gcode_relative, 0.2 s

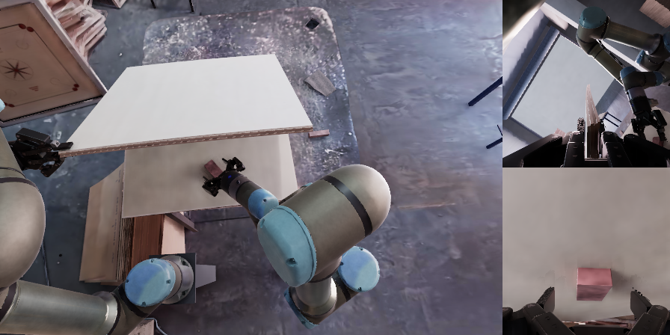R 351 119 92, 59 52 -62, -66 75 0, 88. L 316 438 390, 6 -100 3, -54 -6 -84, 16. Camera 19 6 1012, 34 -2 -94, -6 -100 0

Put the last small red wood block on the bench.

T1 G91 G1 X2.4 Y2.4 Z-3.8 A0.0 B0.0 C0.0 S83.2
T2 G91 G1 X0.0 Y0.0 Z0.0 A0.0 B0.0 C0.0 S0.2
